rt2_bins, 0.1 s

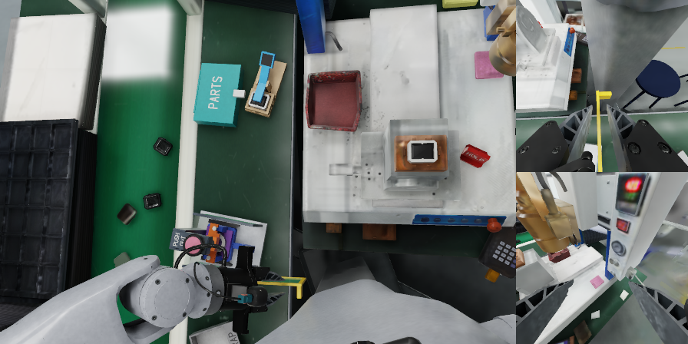R 248 -507 239, 72 39 -58, 47 -88 0, 82. L 73 109 81, -23 -54 -81, -93 37 1, 21. Camera 136 -40 829, 20 15 -97, -31 -93 -21

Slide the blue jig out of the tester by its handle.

0 128 128 128 128 128 128 2 144 139 132 153 117 123 166
